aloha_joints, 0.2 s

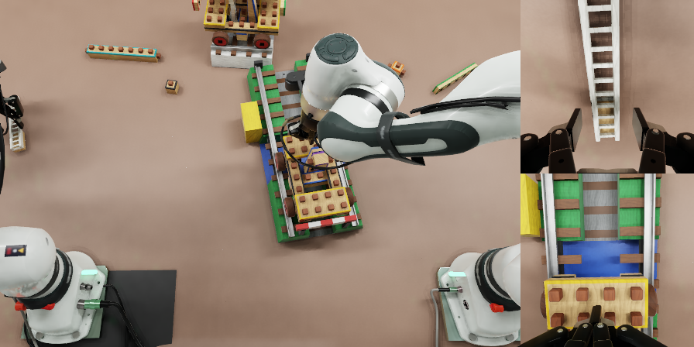R joints 27 6 26 -128 -4 135 46, 325 -100 167, 1 0 -100, 17 -99 0, 0. L joints 5 23 21 -125 -7 129 15, 422 756 45, -28 -9 -96, 28 -96 1, 55. Camera -93 19 1035, 35 1 -94, 0 -100 -1
[0.090, 0.397, 0.373, -2.173, -0.115, 2.255, 0.258, 0.62, 0.463, 0.100, 0.455, -2.242, -0.065, 2.348, 0.796, 0.00]

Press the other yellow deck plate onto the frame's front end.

[0.090, 0.397, 0.373, -2.173, -0.115, 2.255, 0.258, 0.63, 0.463, 0.144, 0.453, -2.233, -0.078, 2.370, 0.793, 0.00]
